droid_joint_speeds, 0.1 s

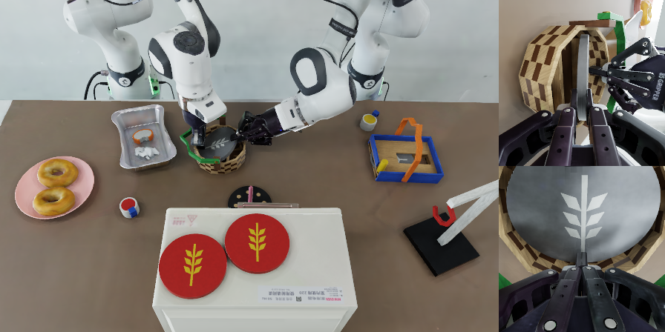R joints 24 -6 13 -149 0 146 -47, 348 -139 24, 2 1 -100, 100 -8 2, 0. L joints -27 5 -19 -139 -96 141 46, 353 -39 62, -5 -81 -58, -5 -58 81, 11. Camera 1059 -40 887, -59 4 -80, 2 100 3

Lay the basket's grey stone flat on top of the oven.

[0.01, -0.06, 0.00, 0.02, 0.03, -0.08, -0.02, 1.00, 0.00, -0.01, 0.00, -0.01, -0.03, 0.01, 0.02, 1.00]
